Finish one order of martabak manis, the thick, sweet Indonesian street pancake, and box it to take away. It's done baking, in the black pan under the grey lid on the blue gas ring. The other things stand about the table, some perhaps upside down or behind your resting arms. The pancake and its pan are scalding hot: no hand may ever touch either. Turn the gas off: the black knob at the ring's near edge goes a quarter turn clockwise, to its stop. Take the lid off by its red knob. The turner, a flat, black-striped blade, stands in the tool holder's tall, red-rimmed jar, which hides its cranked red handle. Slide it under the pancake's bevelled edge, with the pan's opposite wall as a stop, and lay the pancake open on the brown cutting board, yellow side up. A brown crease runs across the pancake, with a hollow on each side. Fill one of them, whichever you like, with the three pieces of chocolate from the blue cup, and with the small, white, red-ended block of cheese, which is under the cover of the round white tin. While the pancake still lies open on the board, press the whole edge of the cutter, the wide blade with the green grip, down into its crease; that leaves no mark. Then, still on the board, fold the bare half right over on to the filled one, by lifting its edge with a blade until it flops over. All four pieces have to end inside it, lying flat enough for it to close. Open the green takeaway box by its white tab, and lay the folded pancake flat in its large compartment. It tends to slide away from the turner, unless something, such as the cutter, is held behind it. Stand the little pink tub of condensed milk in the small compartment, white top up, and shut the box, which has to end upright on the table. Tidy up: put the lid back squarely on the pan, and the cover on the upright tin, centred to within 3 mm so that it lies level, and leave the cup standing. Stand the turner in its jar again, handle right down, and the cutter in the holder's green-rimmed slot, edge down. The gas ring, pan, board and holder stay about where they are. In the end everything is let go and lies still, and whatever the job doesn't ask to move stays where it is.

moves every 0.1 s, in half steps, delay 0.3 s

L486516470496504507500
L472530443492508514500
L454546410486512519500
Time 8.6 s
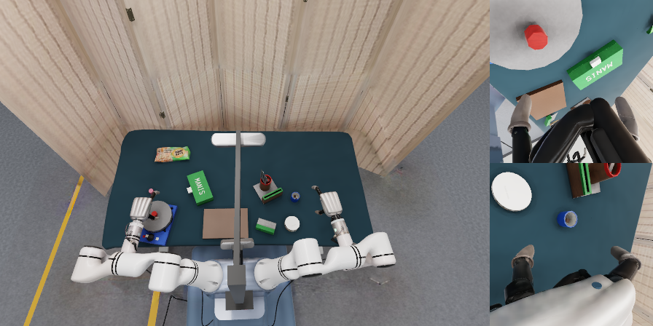C560 R587803370469582549483445582103e616734295 L399807363560572535500457590100e376732288

L448552397485514524500
L445558388484516525500
L448558390484516523500
L449558388482516524500
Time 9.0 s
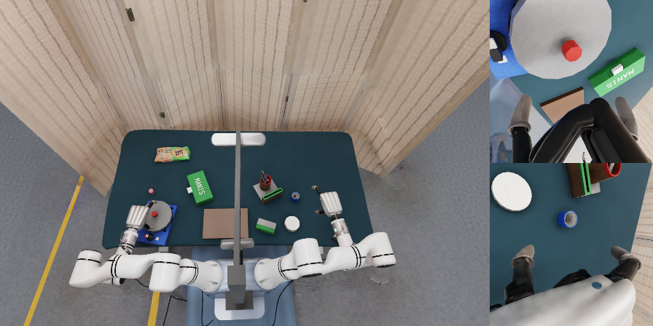C560 R587803370469582549483445582103e616734295 L391815348552582524512465593100e376733284

L449558388484516525500
L457550403487512520500
L467542421488510516500
L484522457493506507500
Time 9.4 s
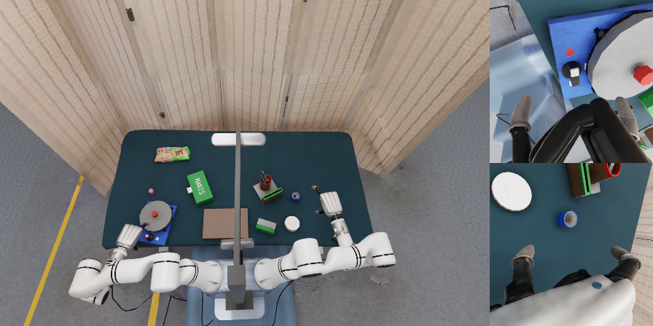C560 R587803370469582549483445582103e616734295 L379826325538592508529480594100e377736277

L500508486
L506500499
L503500499
hold
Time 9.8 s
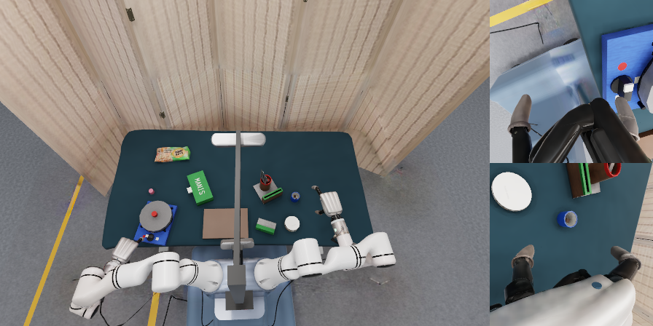C560 R587803370469582549483445582103e616734295 L375832316531595502534487593100e378740273

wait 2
L502514501
L503528502
L507538507
L507540511
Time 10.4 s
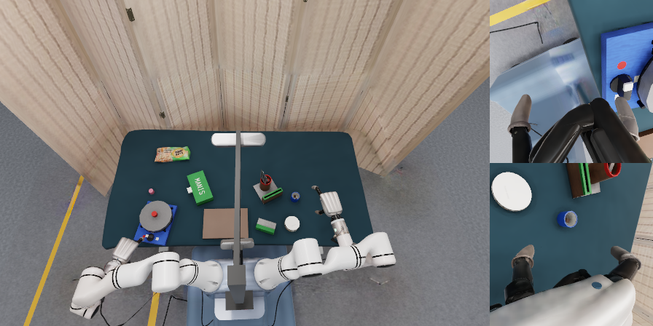C560 R587803370469582549483445582103e616734295 L375832316531595502534487593100e378742273

L506526518
L503512525
L498502529
L498500529
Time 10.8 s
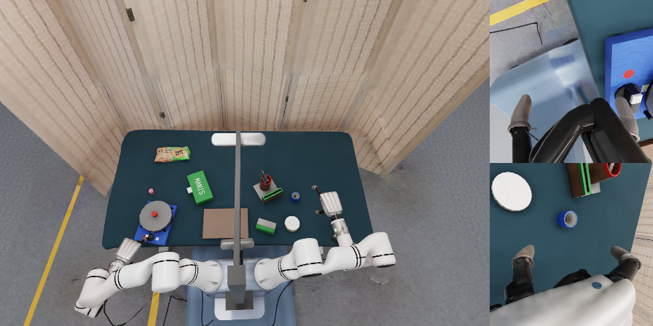C560 R587803370469582549483445582103e616734295 L376839317532595502534487593100e379747274

L505500529
L513498529
L514498518
L512500507
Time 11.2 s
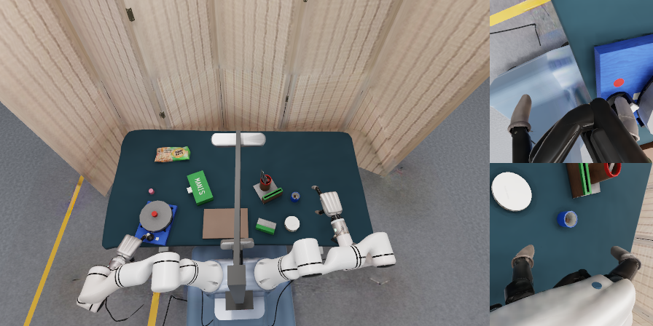C560 R587803370469582549483445582103e616734295 L376840322531595502534487593100e379747276

L510500504
L510500504
L498498503
L487494502
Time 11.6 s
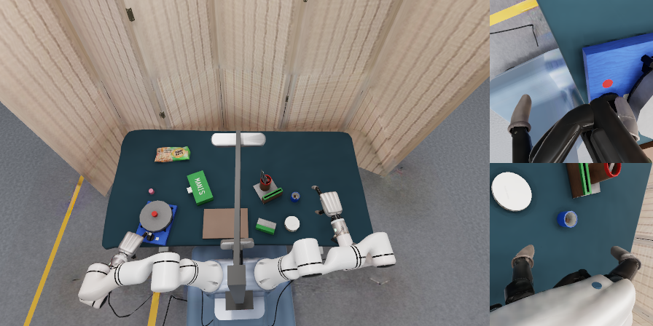C560 R587803370469582549483445582103e616734295 L377839324531595502533487593100e379746277

L484472495
L487452487
L489464488
L494488494
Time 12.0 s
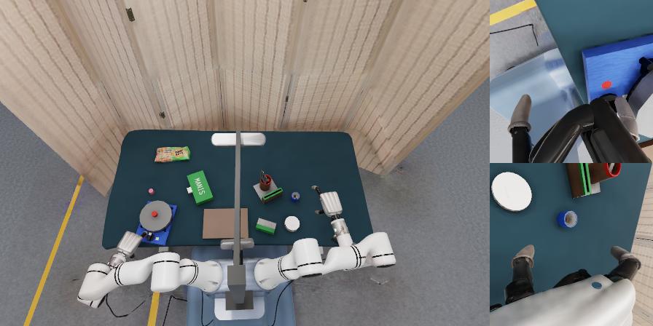C560 R587803370469582549483445582103e616734295 L376837324532595502534487593100e378745277

hold
hold
hold
L506472506
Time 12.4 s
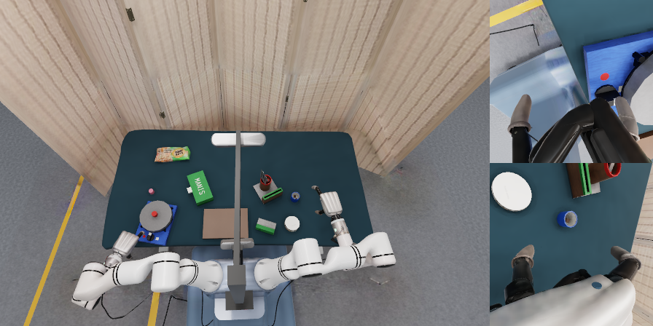C560 R587803370469582549483445582103e616734295 L374833323532595502534487593100e377738278

L513442513499498502500
L527436566494490501481
L540448610489482503481
L549466634489480503476
L549486629489480503486
L548496619487482502483
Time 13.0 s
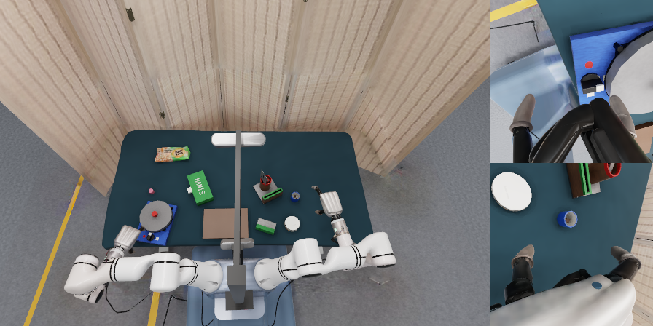C560 R587803370469582549483445582103e616734295 L380823334530595500527491596083e377726285

L550496613488482500487
L530496566494490499495
L517496522
hold
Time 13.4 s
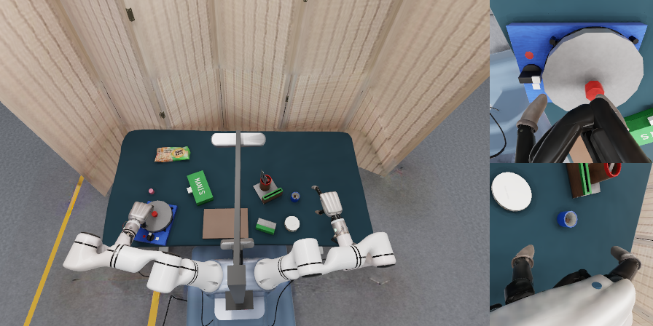C560 R587803370469582549483445582103e616734295 L388821358527596496514500599054e379716297

hold
hold
hold
hold
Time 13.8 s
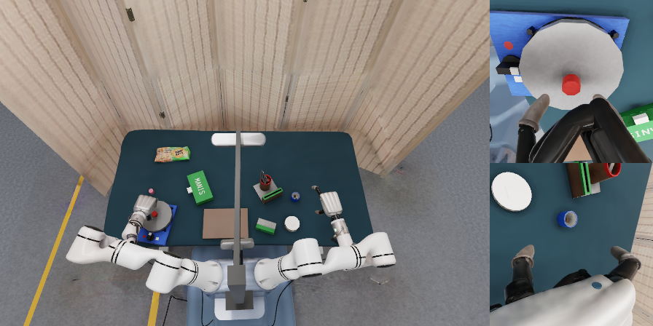C560 R587803370469582549483445582103e616734295 L390821361529596496513500599054e380716300

L500514500502500501495
L500526500502500501495
L504528498
L501522498498500499487
L501518498498500499487
L503518499
L506518499
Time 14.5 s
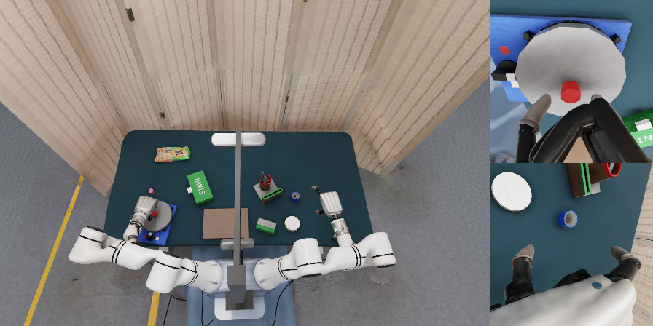C560 R587803370469582549483445582103e616734295 L390825361528596496513500599041e379720301

L503516499
L501514498
L501510498500500500481
L504508498501500498481
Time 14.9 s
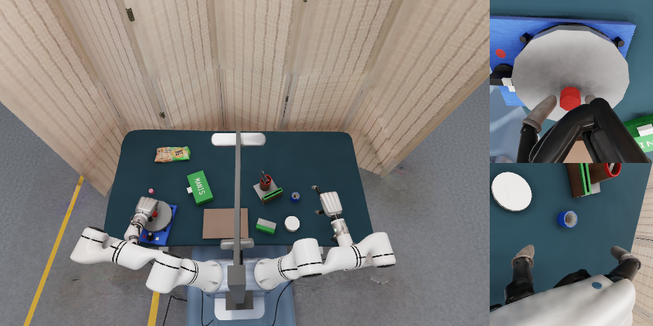C560 R587803370469582549483445582103e616734295 L390828362528596496513501599035e379722301

L503504499501500498480
L501502498500500500480
L502502497500500500480
L502502497
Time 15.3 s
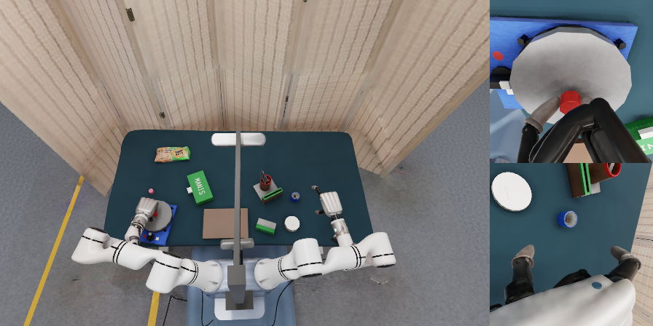C560 R587803370469582549483445582103e616734295 L390829362529596496513500599025e379724301

L501504498
L503504499
L503502499
L504502498
L502502497
L502502497
L501502498
L501502498
L504502498
L504502498
L501502498
L501502498
L503502499
L504502498
L502502497
L501502498
L501502498
L503502499
L504502498
L502502497
L501502498
hold
L501502498
L502502497
L504502498
L501502498
R475486513506486487491 L501488498
R453470527513474475491 L503472499
R419462544520456463485 L485442502500494500490
R401464554525444452489 L468418506502490501490
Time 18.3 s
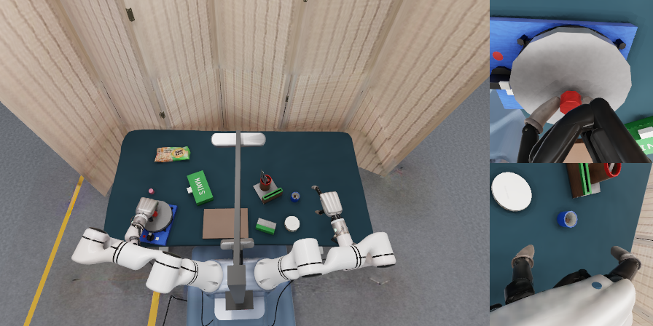C560 R586803371471582549478445580100e616733297 L390829361529596496513500599025e379721301

R403474550524446454488 L425420515503478502490
R420486542522456462493 L397434518502468501490
R421498543520456461488 L379464517501462503490
R415498546522452457491 L380486519501462503490
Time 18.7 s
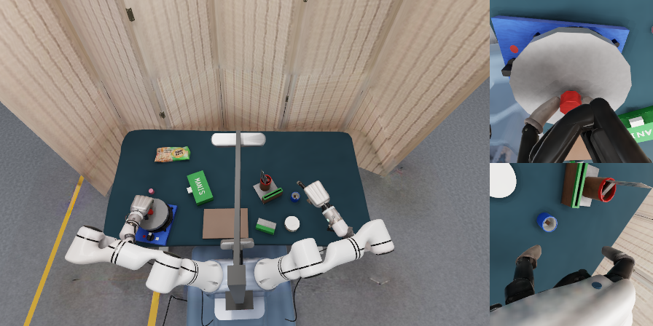C560 R568796380478581554437446556081e613728308 L384816362530595499504500600025e381712299

R416498544522454457489 L393522513500464500490
R423502541522458462493 L406546515500470500490
R414510548523452455487 L430586511500476500490
R398520554527444449489 L443608509500480500490
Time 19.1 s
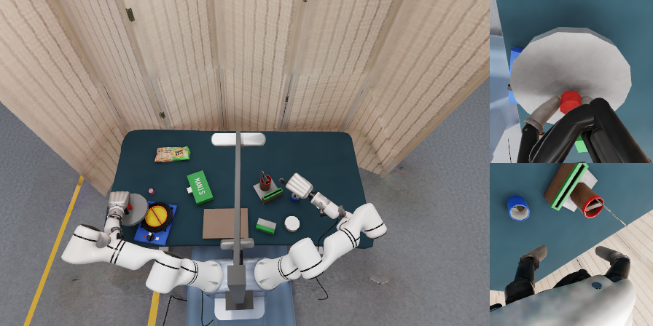C560 R552795389484578560411462525064e607725321 L358812364528596507477500597025e381711300

R408520546523450455490 L472606504499486497490
R428524533517462466494 L487588499499492497490
R466516517509480482500 L498556499
R487506502503494495500 L502530497
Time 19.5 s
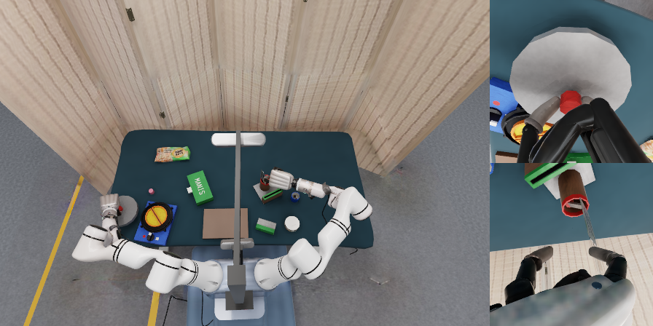C560 R534798399485572568401492487047e597722333 L345831366526596511462500593025e380725303

R501504498 L502508501
hold
hold
hold
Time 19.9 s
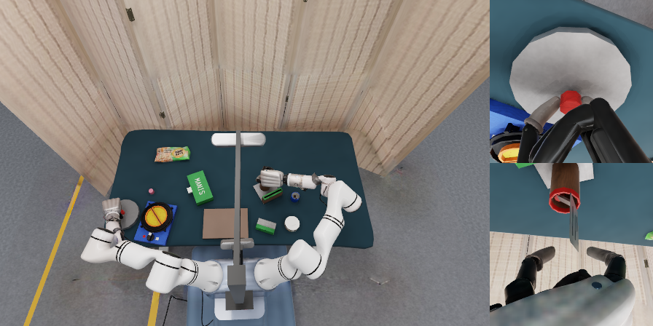C560 R529800401485571569402500479044e591722339 L345838366527596511461500592025e380734304

hold
L502502501500500500525
L502502501500500500525
L502502501500500500518
L500500500500500500505
hold
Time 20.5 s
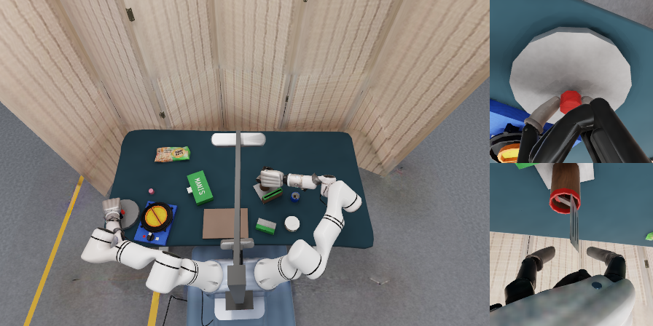C560 R529800401486570569402501479044e591722338 L345838366527596511461500592037e380735304

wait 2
L499476502
L501456503
L523436512512510507500
L554430519523520512500
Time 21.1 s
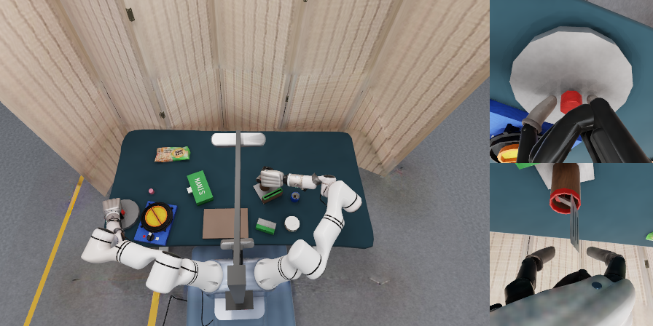C560 R529800401486570569402501479044e591722338 L346837366528596510461501592038e380733304

L585434522535530515505
L598436523543536517505
L610444524545538519506
L612446525545536519505
